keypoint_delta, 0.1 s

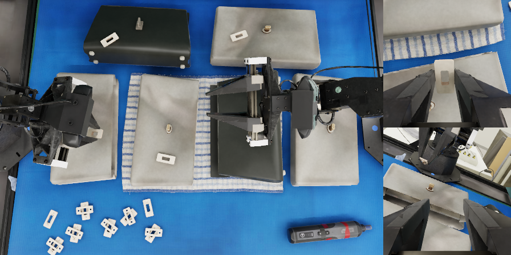R 33 569 164, -100 1 -6, -6 -41 91, 31. L -190 624 124, 48 87 -7, -16 1 -99, 17. Camera 778, -1 98 21, 100 1 0

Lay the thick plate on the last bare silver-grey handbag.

R506500490499489503501512510 L502512485428527523426527492
